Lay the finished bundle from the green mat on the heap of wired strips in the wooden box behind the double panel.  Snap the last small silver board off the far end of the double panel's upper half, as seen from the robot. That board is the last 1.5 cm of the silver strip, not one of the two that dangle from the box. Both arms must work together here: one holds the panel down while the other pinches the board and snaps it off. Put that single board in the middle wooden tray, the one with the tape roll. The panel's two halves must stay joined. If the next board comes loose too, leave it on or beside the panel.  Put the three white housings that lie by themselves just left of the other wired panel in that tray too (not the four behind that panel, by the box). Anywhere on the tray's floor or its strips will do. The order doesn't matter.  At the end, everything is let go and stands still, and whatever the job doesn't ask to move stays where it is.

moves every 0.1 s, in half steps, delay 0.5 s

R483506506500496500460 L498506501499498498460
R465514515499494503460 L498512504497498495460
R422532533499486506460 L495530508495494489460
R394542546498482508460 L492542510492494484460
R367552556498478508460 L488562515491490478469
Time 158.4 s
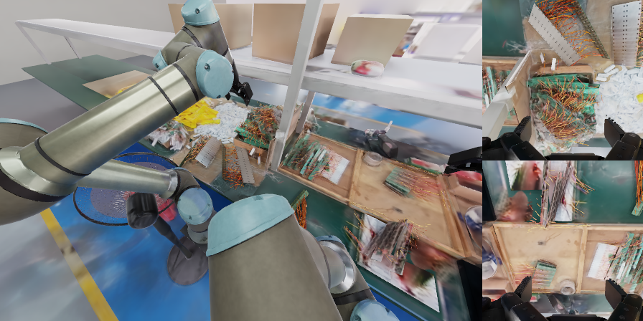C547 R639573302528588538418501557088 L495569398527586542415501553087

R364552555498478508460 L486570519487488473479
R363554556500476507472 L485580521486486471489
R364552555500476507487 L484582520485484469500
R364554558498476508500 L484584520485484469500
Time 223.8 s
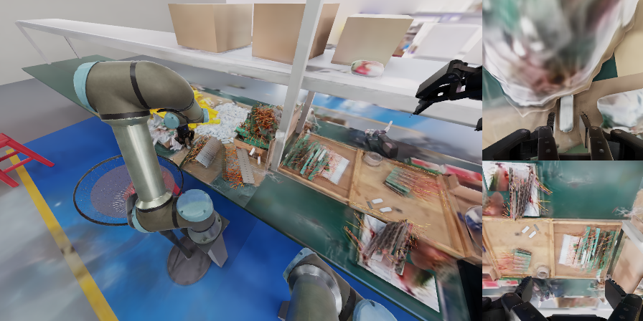C547 R600538314528587541417500555087 L404671445500600500570500571033

L499502498498498501489
L500502500499500498493
L501500502500500500488
L501500502500500500493
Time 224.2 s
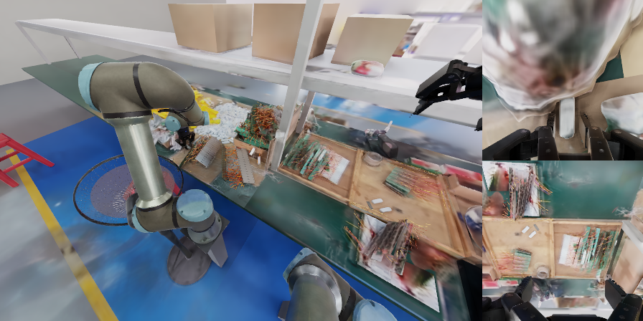C547 R600538314528587541417500555087 L404675446500600500570500571033

L500500500500500500494
hold
hold
hold
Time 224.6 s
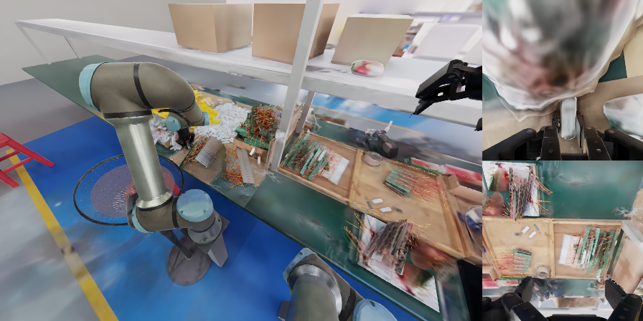C547 R600538314528587541417500555087 L404675445500600500569500572022

hold
hold
hold
hold
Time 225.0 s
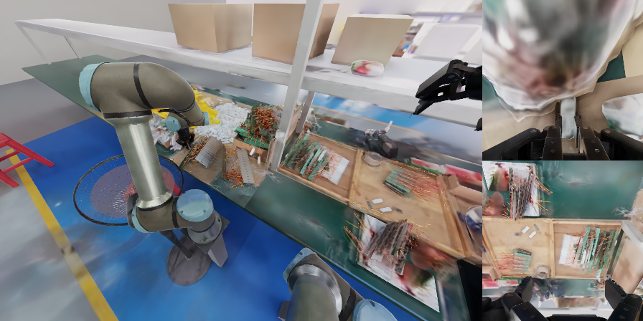C547 R600538314528587541417500555087 L404675445500600500569500572016

L500484500
L500470500
L499442503
L499426503
L499434503
L501454502
L501480502
L501488502
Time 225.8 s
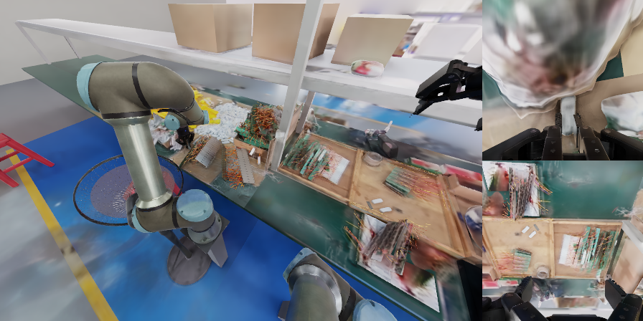C547 R600538314528587541417500555087 L404672445500600499569500572016

L499496503
L499496503
hold
hold
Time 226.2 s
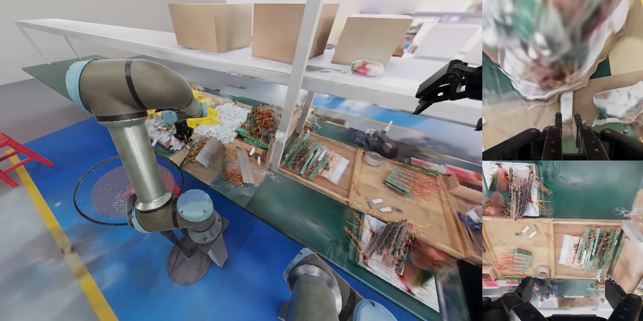C547 R600538314528587541417500555087 L404662445500600499569500572016

hold
L500514500500500500514
L500528500500500500514
L499548498500502500514
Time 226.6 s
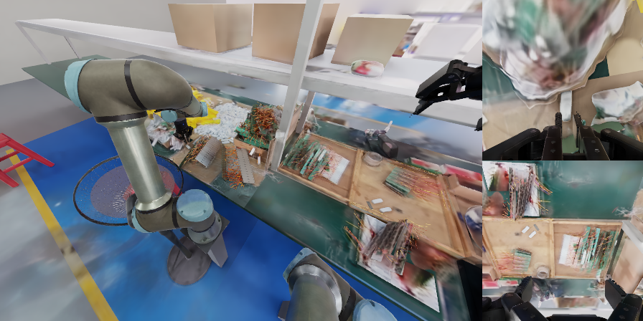C547 R600538314528587541417500555087 L404662445500600500569500572016

L501558497
L501552497
L501540497
L501526497
L501524497
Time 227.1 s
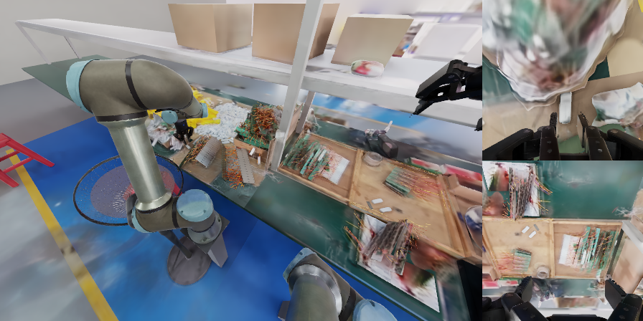C547 R600538314528587541417500555087 L404664446500600500570500572028

L501518497
L501518497
L501512497
L501508497
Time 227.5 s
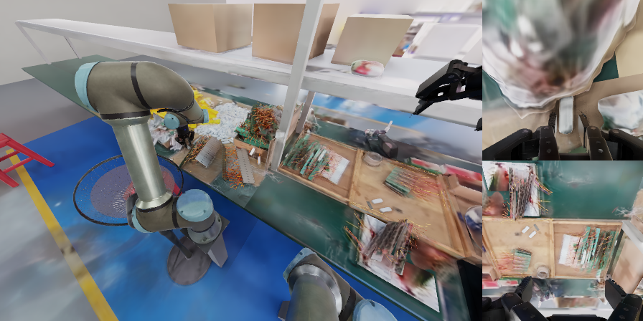C547 R600538314528587541417500555087 L404672446500600500570500571030

L501504497498500501492
L501506497498500501492
L501506497498500501484
L502504499500500500491
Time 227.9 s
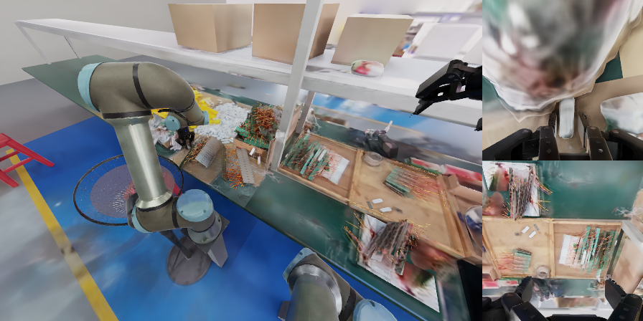C547 R600538314528587541417500555087 L404674446500600500570500571030

L502502499500500500492
hold
hold
hold
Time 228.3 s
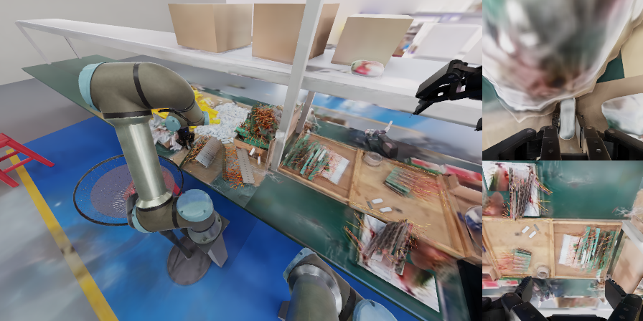C547 R600538314528587541417500555087 L404675445500600500570500571022

hold
hold
hold
hold
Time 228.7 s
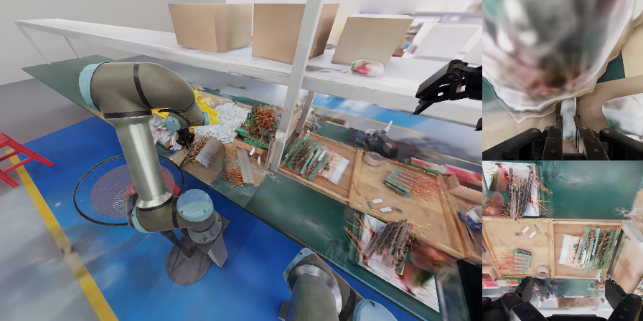C547 R600538314528587541417500555087 L404675445500600500570500571014

L499488498
L499474498
L500448500
L498430504
L498438504
L498456504
L499480503
L499488503
L499496503
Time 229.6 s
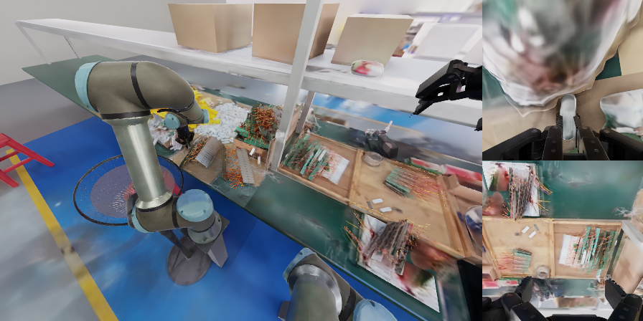C547 R600538314528587541417500555087 L404670445500600499570501571014

L499496503
L499496503
L499496503
hold
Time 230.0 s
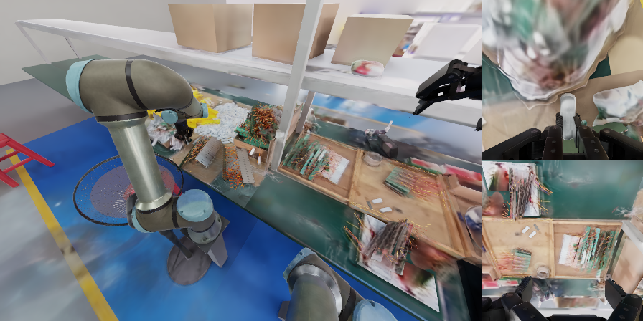C547 R600538314528587541417500555087 L404663445500600499570500571014

hold
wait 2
L501480497
L502460496
L517414482
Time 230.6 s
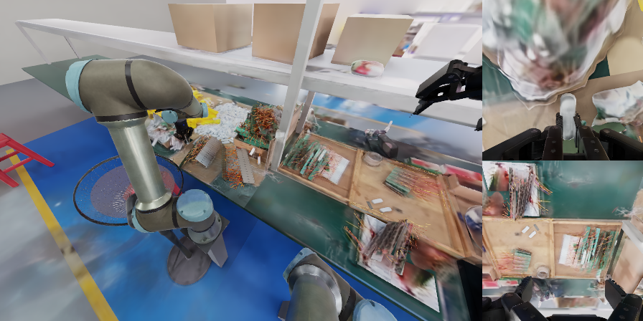C547 R600538314528587541417500555087 L404663445500600500570500571014

L531384471
L558374446500496500500
L577390435499492498500
L604434413499484498500
L616468407498478497500
L626496399498474497500
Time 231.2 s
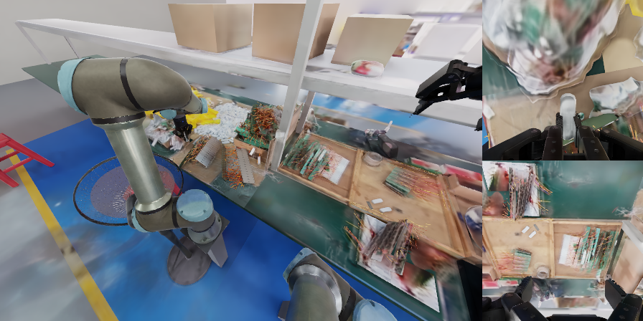C547 R600538314528587541417500555087 L406653443500600500570500571014

L625498402500474496500
L624500400500474496500
L625502402500474496500
L625502402498474497500
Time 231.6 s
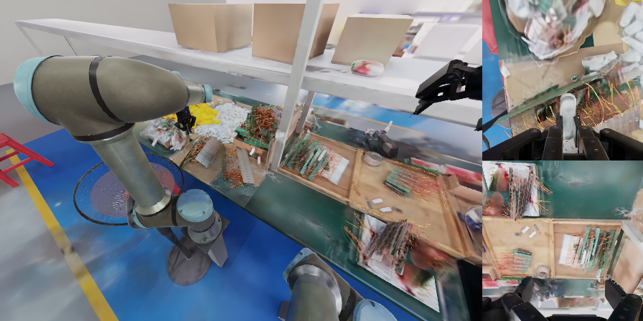C547 R600538314528587541417500555087 L421635431501600500565500576014

L627502401498474497500
L625500402498474497500
L624502400498474497500
L626502404498476497500
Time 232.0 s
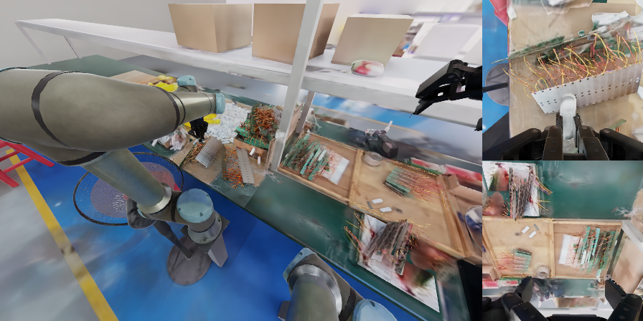C547 R600538314528587541417500555087 L443634413503600500552498585014

L630504406498476497500
L634506413498476497500
L635508417498476497500
L638510427499478498500
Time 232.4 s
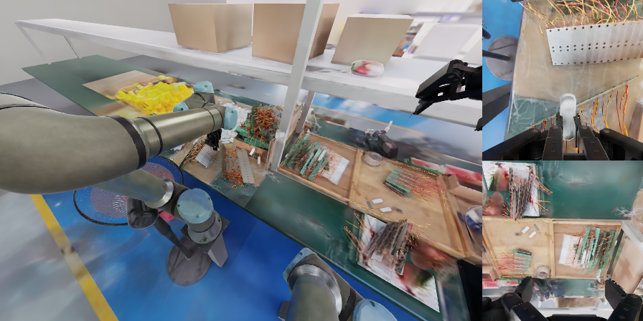C547 R600538314528587541417500555087 L466634396506600500537498593014

L640512430499480498500
L644514440499482498500
L646516443499482498500
L650516452499484498500
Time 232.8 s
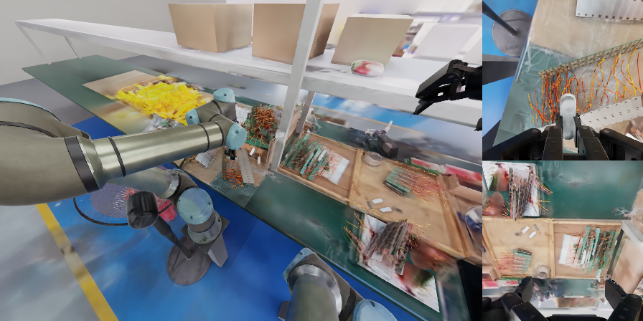C547 R600538314528587541417500555087 L490634379508600500523498597014

L652518456499484498500
L652520468499486498500
L654524471499488498500
L655526480499490498500
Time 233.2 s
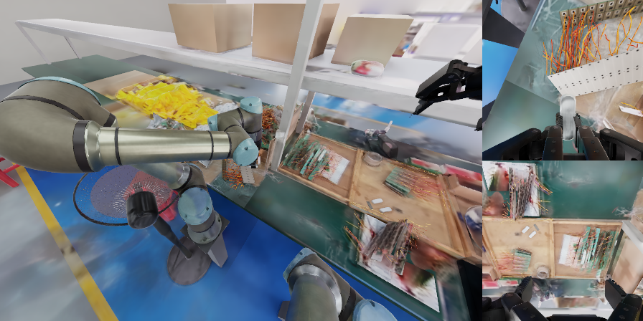C547 R600538314528587541417500555087 L516636367510600500510499599014

L655528483500490500500
L654528490500492500500
L656528491500492500500
L655528494499492498500
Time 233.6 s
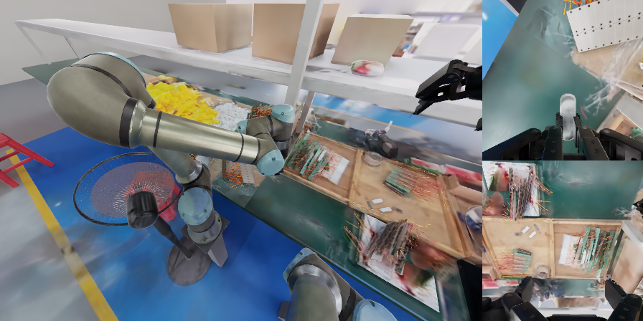C547 R600538314528587541417500555087 L544639360511599501500499600014

L655528494500492500500
L655530494500492500500
L657530493500492500500
L655532494500492500500
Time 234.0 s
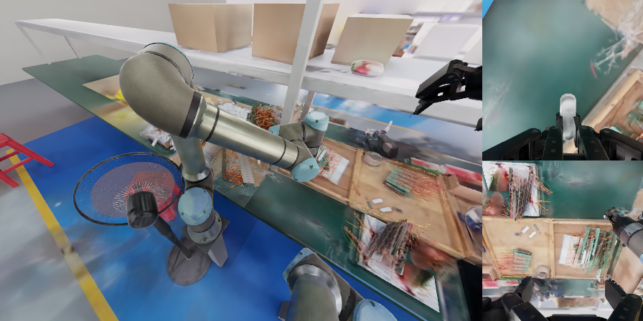C547 R600538314528587541417500555087 L572644357512599501495499600014

L655532494500494500500
L655532494500494500500
L655532494500492500500
L653532495500492500500
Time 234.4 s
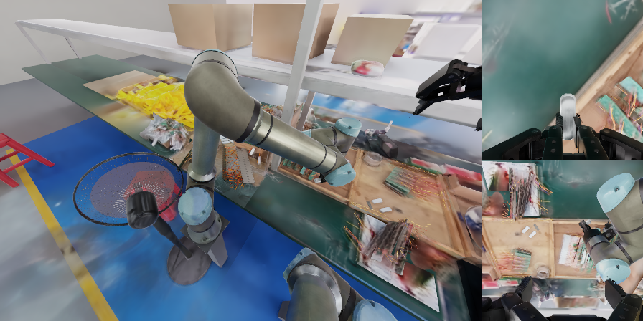C547 R600538314528587541417500555087 L601648356512599502490500599014

L653532495500492500500
L638538493
L622542494500496500500
L598552495
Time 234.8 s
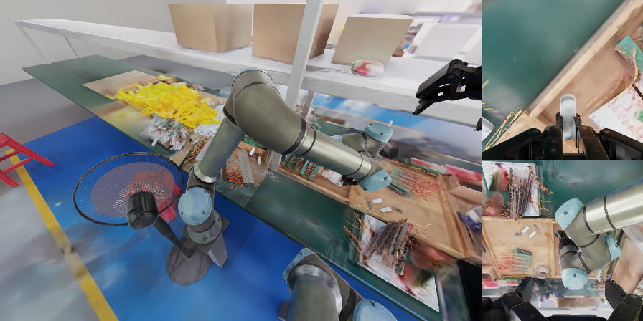C547 R600538314528587541417500555087 L629653355513599502485500599014

L591554497
L562556496
L541548498
L513540499
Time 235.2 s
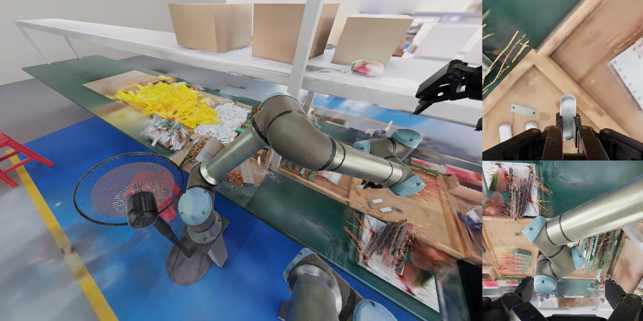C547 R600538314528587541417500555087 L656658354513599503481500598014

L507530500
L500520500500500500518
L497516499500500500518
L497510499500500500518
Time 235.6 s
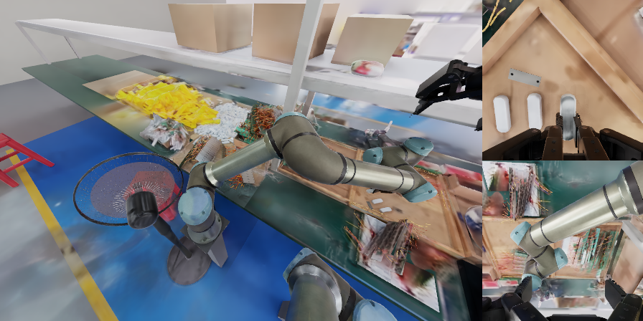C547 R600538314528587541417500555087 L671667353514599503481500598014

L497506499501500502507
hold
hold
L498504501
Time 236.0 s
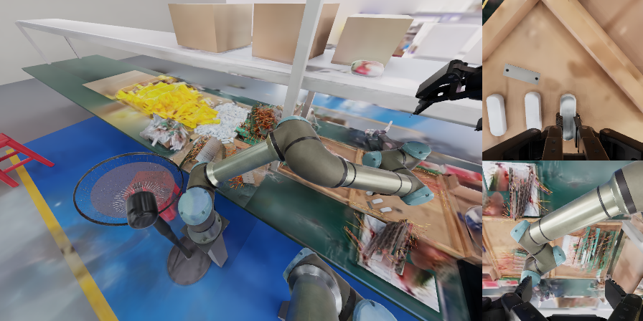C547 R600538314528587541417500555087 L673671353514599503481500598020

L498504501
L498504501
hold
hold
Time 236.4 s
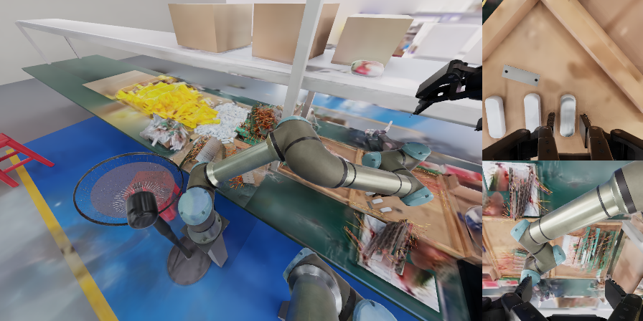C547 R600538314528587541417500555087 L672671353513599503481500598033

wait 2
L494486499
L490470499
L468442499499500498540
L455422500499500498540
